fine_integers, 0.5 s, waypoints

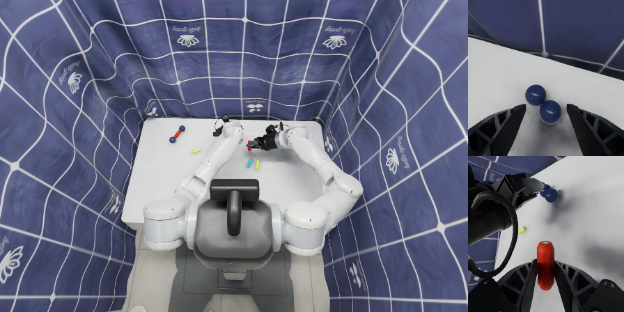R 471 -65 103, 14 81 -57, 19 -59 -78, 18. L 589 65 66, 59 19 -79, 31 -95 0, 48. Camera -177 -8 1230, 47 2 -88, 3 -100 0
47112,-6529,10289,-21895,-1329,-2671,1785,58888,6546,6551,-28436,-4521,-9830,4792

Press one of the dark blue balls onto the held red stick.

47165,-6466,10380,-21887,-1397,-2697,412,58962,5518,6051,-28267,-4991,-9765,4804
